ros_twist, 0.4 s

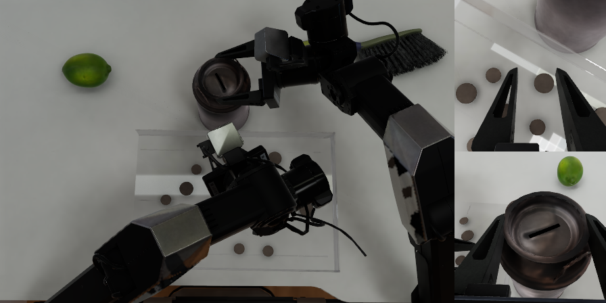R 408 16 155, -4 96 -26, 100 5 1, 70. L 308 19 60, 64 35 -69, 48 -88 0, 37. Camera 103 1 876, 25 1 -97, 0 -100 -1

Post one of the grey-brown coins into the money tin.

right_twist: {linear: {x: 0.000, y: 0.000, z: -0.003}, angular: {x: 0.00, y: 0.00, z: 0.11}}
right_gripper: {position: 0.059}
left_twist: {linear: {x: 0.004, y: -0.017, z: -0.034}, angular: {x: -0.02, y: 0.04, z: 0.02}}
left_gripper: {position: 0.036}
